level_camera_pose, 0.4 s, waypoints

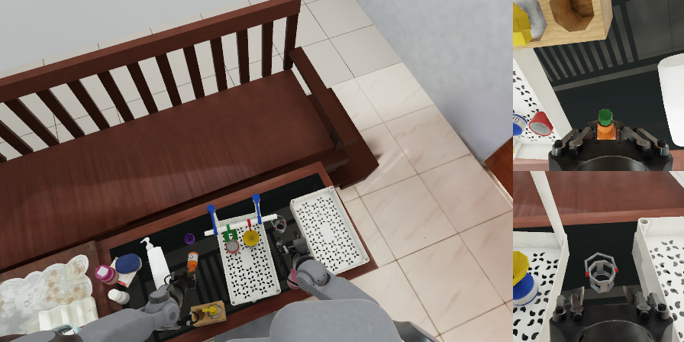R 97 1407 418, -23 71 67, 95 1 32, 58. L -254 1370 266, 10 83 55, -99 15 -4, 21. Camera 1461, -1 90 44, 100 1 0
R524852354477571567595501532058 L436843316510583555401515496021

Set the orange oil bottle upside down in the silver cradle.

R524852354477571567595500532058 L435849319509577563400508505000
